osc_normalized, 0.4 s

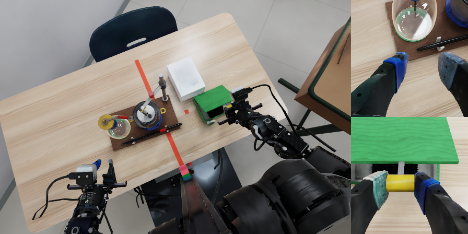R 218 -256 117, 58 0 -82, 0 -100 0, 22. L 210 221 190, 73 -28 -62, -36 -93 0, 31. Camera 144 1 770, 18 -8 -98, -41 -91 0

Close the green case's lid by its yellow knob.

[-0.104, -0.001, -0.227, 0.000, 0.000, 0.000, 1.00, 0.000, 0.000, 0.000, 0.000, 0.000, 0.000, 0.31]
